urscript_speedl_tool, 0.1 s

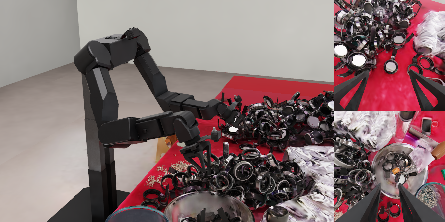R 129 608 1120, 43 87 -25, -52 0 -86, 39. L 353 683 1699, 71 63 31, 41 -2 -91, 93. Base. Camera 835, 0 34 94, 100 0 0

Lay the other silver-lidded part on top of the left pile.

speedl(in_tool([0.000, 0.000, 0.000, 0.00, 0.00, 0.00]), a=5) # right
rq_move(155) # right
speedl(in_tool([0.000, 0.008, -0.006, -0.01, 0.04, 0.01]), a=5) # left
rq_move(15) # left
set_base([0.000, 0.000, 0.00])
